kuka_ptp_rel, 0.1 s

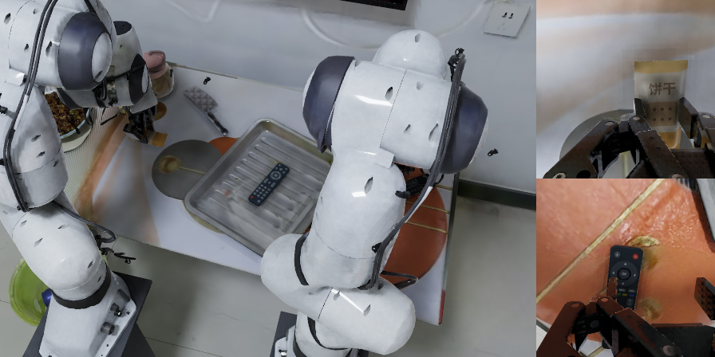R joints -19 4 10 -147 -3 152 38, 443 -315 85, 0 0 -100, 72 70 0, 75. L joints -37 10 40 -148 -15 154 109, 440 293 63, 0 -1 -100, 100 -6 0, 36. Camera -353 -228 1136, 56 14 -82, 24 -97 0

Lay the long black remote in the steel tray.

R: PTP_REL {A1 -0.80, A2 0.80, A3 -1.16, A4 1.00, A5 -0.13, A6 -0.12, A7 -0.36}
R: GRIP(75.7)
L: GRIP(0.4)
